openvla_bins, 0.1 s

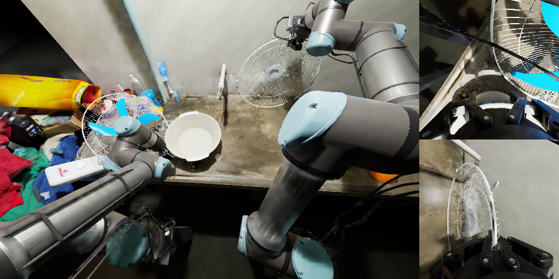R 395 -471 704, 4 -16 99, 2 -99 -16, 9. L -213 65 772, 25 37 90, -58 -69 44, 87. Camera 772, -5 -51 -86

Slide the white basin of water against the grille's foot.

128 128 128 128 128 128 1 130 124 130 128 130 132 254
